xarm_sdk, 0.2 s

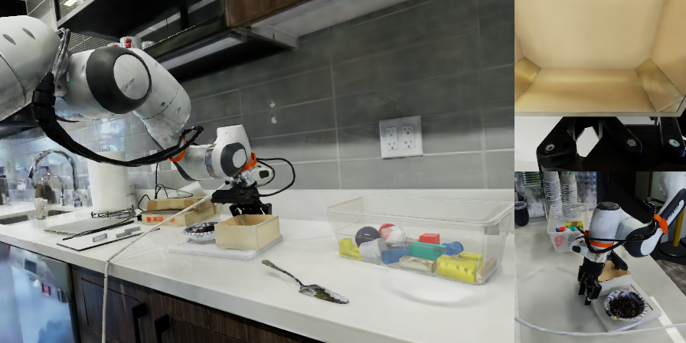R 817 127 11, 26 4 -96, -12 99 1, 57. Camera 16 -514 266, 79 61 -6, 60 -79 -9
arm.set_servo_cartesian([817.4, 126.7, 10.5, 179.7, 15.3, -173.2])
arm.set_gripper_position(547)

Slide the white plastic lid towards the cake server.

arm.set_servo_cartesian([769.9, 117.8, 13.6, 180.1, 10.9, -179.1])
arm.set_gripper_position(537)
